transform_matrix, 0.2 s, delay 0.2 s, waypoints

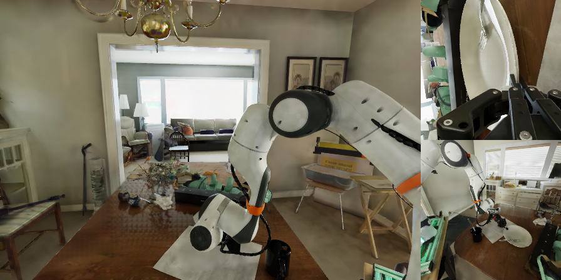R 613 -148 48, 32 -83 -46, -15 43 -89, 3. Camera 159 543 592, 60 -78 -18, -79 -61 1
matrix: -0.934 -0.154 0.322 0.613 -0.357 0.428 -0.830 -0.148 -0.010 -0.890 -0.455 0.048; gripper: 0.003

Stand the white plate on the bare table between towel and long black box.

matrix: -0.929 -0.183 0.322 0.624 -0.371 0.448 -0.814 -0.149 0.005 -0.875 -0.484 0.032; gripper: 0.000
